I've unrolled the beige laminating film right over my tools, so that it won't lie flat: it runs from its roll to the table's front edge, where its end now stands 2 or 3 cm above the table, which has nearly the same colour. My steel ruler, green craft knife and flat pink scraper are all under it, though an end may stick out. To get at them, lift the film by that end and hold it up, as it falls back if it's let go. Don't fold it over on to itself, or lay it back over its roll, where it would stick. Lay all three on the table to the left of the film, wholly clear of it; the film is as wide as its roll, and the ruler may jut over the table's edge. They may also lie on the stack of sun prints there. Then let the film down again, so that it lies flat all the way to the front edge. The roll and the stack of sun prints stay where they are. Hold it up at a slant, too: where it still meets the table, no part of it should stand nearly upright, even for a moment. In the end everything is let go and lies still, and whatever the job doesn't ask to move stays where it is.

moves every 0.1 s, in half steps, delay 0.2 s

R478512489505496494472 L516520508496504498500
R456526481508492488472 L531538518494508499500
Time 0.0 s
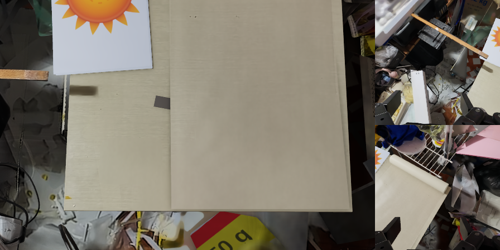C576 R595731385476588542587499550088e654686246 L402732283478589539588501548088e489684160

R436536471512490484476 L548556528490512497500
R425542467518488482486 L560566536490516497500
R424542465520488481500 L563568540490516497500
R426542465520488481500 L564570543491516496500
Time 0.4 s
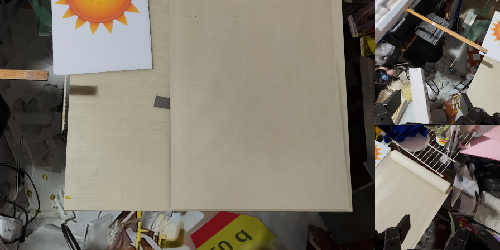C576 R589735382480588543584493553062e654686246 L406737284479591536589502545088e487683161

R430540465520488481500 L564568543491514496500
R431538468520488481500 L564568543491514496500
R432540466520488481500 L565568541491512496500
R431542468520488481500 L565568541491512496500
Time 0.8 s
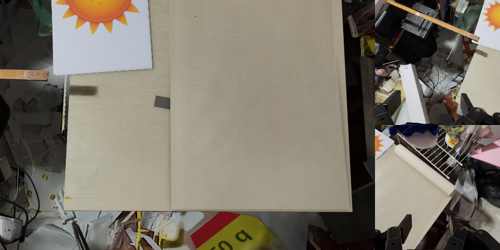C576 R577742376485586549579480558060e655686246 L415748289484593532593504536088e483679162

R433544464519488480500 L565568541491512496500
R436546462519488480500 L565570541489512495500
R440546455519488480500 L565570541489512495500
R444548450519488480500 L565570541489512495500
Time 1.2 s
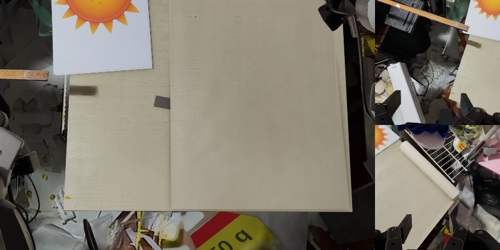C576 R567748370490582556572467561060e654686246 L423758294487595528596505528088e478674167

R449548446519486480500 L565570541489512495500
R455548442519486480500 L565570541489512495500
R459548439519486480500 L565570541489512495500
R464548438518488482500 L565570544489512495500
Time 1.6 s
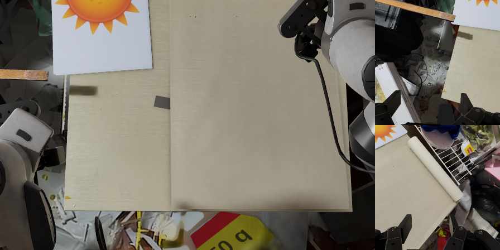C576 R557757361495578562563454563060e653684247 L433769299491597522598505519088e472667176

R468548433518488482500 L566568546487512494500
R472546430518488482500 L568566547487512494500
R477546429516490481500 L567566549487512494500
R481544426516490481500 L567568549487512494500
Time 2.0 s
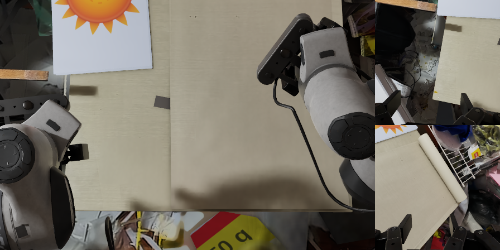C576 R553764352497574567555445563060e653684247 L440778302493598517599505512088e468662187

R484542425515492483500 L567568549487512494500
R483540422515492483500 L569570550487512494500
R486540420513492482500 L569570550487512494500
R489540419513492482500 L569570550487512494500
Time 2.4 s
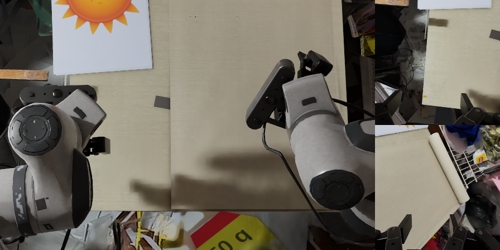C576 R550771340498569573546436562060e653684247 L448788307496599511600504503088e464658202

R493540416513494482500 L567570549488512496500
R494542417513494482500 L565570548488512496500
R495542415512494484500 L558566544490510497500
R497540416512494484500 L553560542490510497500
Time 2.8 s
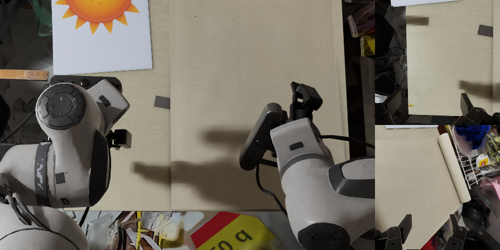C576 R548778329500564577537428559060e652684247 L457798312499600505600502495088e461657218

R497540416512496484500 L537540534494506499500
R496540418512496484500 L523522525
R495542420512496484500 L513508518
R495542420512496484500 L507498512
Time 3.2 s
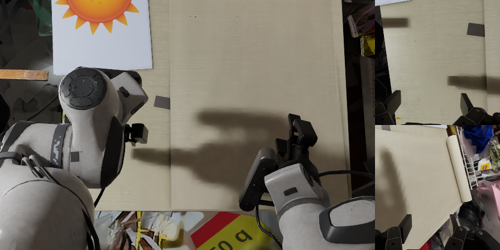C576 R548785316499559581528422556060e650683246 L464806316500600500599500490088e458659231

R496542418512498484500 L505496509
R496542418512498484500e447514472 L505494507
R497544416511498483500e451520469 L505496507
R497544416510498485500 L504496504
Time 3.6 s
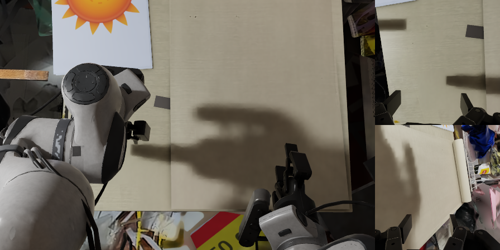C576 R548791304499553585519417552060e646685243 L465807317500600499599500490088e458660233

R498544414510498485500
R498544414512498486500
R496546418513498487500
R494548426515498487500
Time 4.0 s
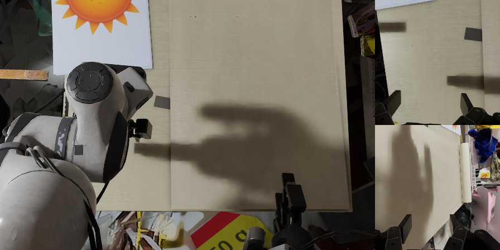C576 R548798291499549587509413549060e640688239 L466807318500600500600500490088e458660233

R492536449513500491500
R491540469512500493500
R490542484511502496500
R494544490509502495500
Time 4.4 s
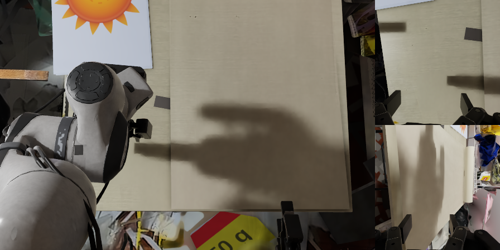C576 R548805280499546589502411546060e637692235 L466807318500600500600500490088e458660233

R493540492509502495500
R493536496506502496500
R494532499505504498500
R493528501
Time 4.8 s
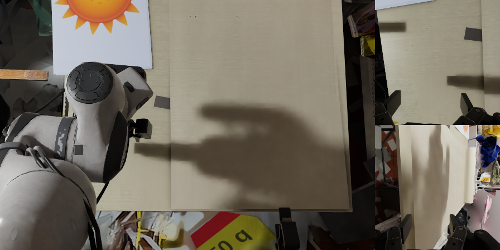C576 R548811278499544590501410544060e635697232 L466807318500600500600500490088e458660233

R492528503
R492528503
R492530503
R492526503
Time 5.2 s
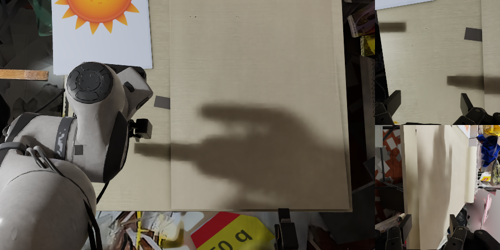C576 R548813278500543590500410543060e634700230 L466807318500600500600500490088e458660233

R490522502
R489518499
R489516499
R490514497
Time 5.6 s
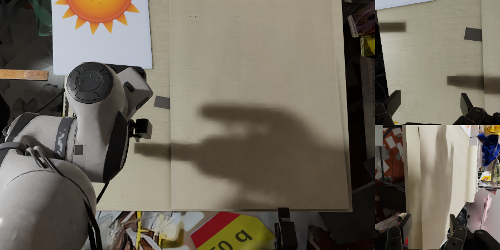C576 R548815279501542591500409542060e633702229 L466807318500600500600500490088e458660233

R492514498
R491512500
R493508501
R496504500
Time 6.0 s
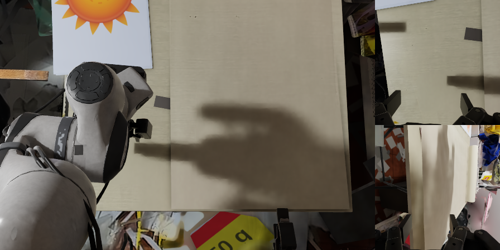C576 R548817279501542591501409542060e632703228 L466807318500600500600500490088e458660233

hold
hold
hold
hold
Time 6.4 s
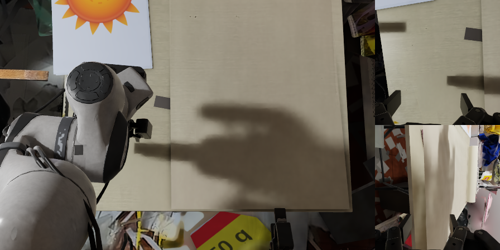C576 R547817279501542591501409542060e632705228 L466807318500600500600500490088e458660233

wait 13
R503498504
R503498504
hold
hold
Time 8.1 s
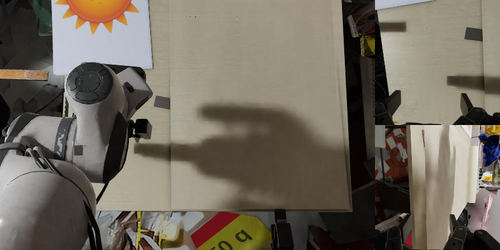C576 R547817278501542591501409542060e632704228 L465807318500600500600500490088e458660233

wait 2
R499500515
R498502530
R498502530
R495504533
R494504530
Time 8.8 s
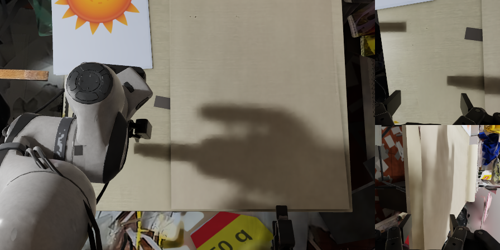C576 R548817281502542591501409542060e632704228 L465807318500600500600500490088e458660233

R493504528
R494504526
R494496526
R493490528
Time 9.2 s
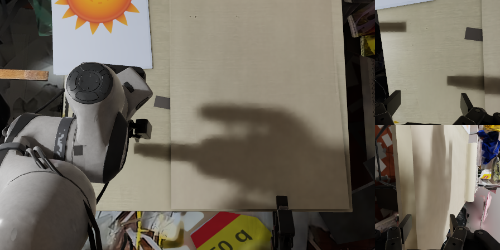C576 R548817285502541591501409541060e632704228 L465807318500600500600500490088e458660233

R492490521497494501460
R494494513498494499460
R493498505498494499460
R492500503500494500460
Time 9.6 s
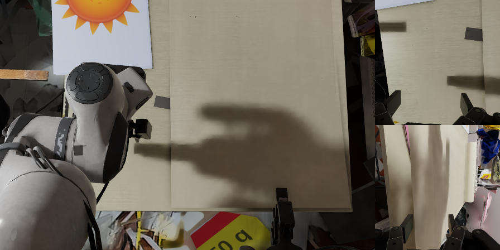C576 R548816289503542591502409542051e632703228 L465807318500600500600500490088e458660233

R490500502500494500463
R488500501500494500474
R490498502500496500484
R493498501500496500493
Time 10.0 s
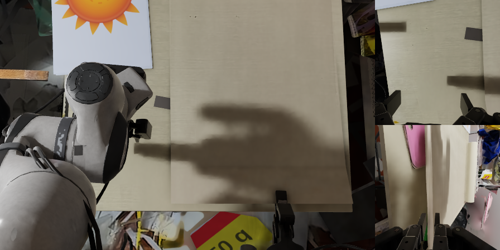C576 R548816289502543590501409543011e633702229 L465807318500600500600500490088e458660233

R493498501
R493500501
R493500501
R493500501
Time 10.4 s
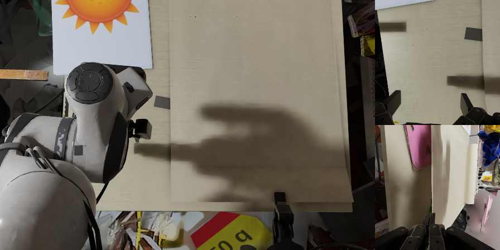C576 R548816289501543590500410543003e633702229 L465807318500600500599500490088e458660233

R493500501
R493500501
R493500501
R493500501
R493500501
R493500501
R493500501
R493500501
R493500501
R493500501
R493500501
R494468504
R494438508
R494394517499500502496
R495364524497500501496
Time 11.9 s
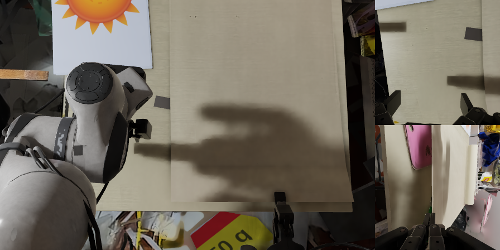C576 R548814289500543590500410543003e634700230 L465807318500600500599500490088e458660233

R494354530488502501496
R494352535484500501496
R493358541478500500496e567410600
R494360544473500500496e576428600
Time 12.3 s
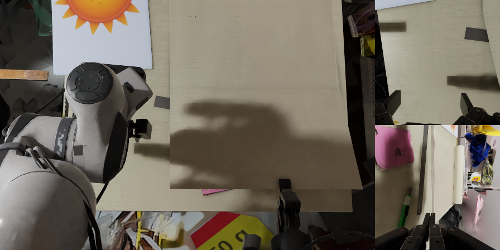C576 R548795294500543590500410543004e641690238 L465807318500600500599500490088e458660233

R494364548469500500496
R495364551469498500496
R494364557468498502496
R493362564468496502496
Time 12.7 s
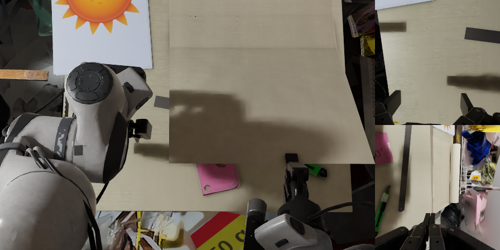C576 R548772304502556583501417556003e652678254 L465807318500600500599500490088e458660233

R493360572470496503496
R493358577469496505496
R493362581468496506496
R492366583468496506496
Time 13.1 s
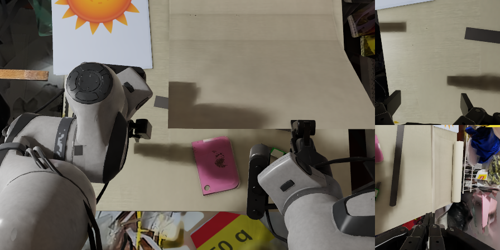C576 R548757315504569573500427569003e661675263 L465807318500600500599500490088e458660233

R493370586468496506496
R494374589467498504496
R494384593466498501496
R495390596466500501496
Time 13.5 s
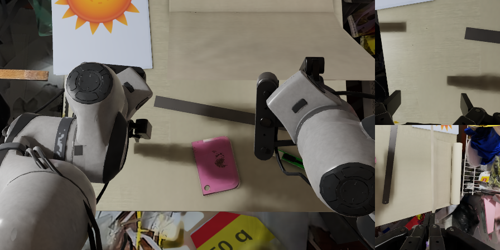C576 R548740330501580560501440580003e665676266 L465807318500600500599500490088e458660233

R494414580470500498496
R494434562475502497496
R494458530482502496496
R496474504489500495496
